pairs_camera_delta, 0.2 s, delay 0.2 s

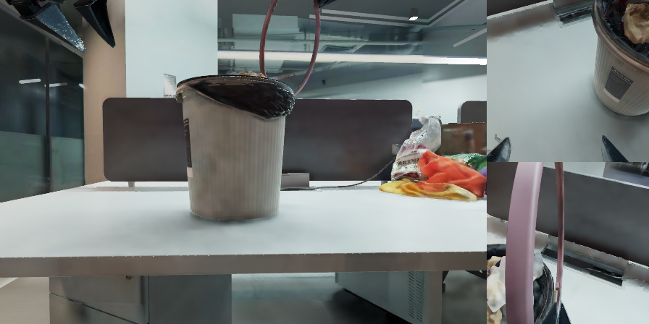R 149 -313 513, -37 31 87, 92 -1 39, 0. L -247 -198 426, 23 58 78, 96 1 -29, 60. Camera 122, 0 -100 -2

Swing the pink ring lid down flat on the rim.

R: position x=-55 y=+12 z=-24 rotation rx=-0.2 ry=+0.5 rz=+0.7 | L: position x=+0 y=+0 z=+0 rotation rx=+0.0 ry=+0.0 rz=+0.1 grip=+2
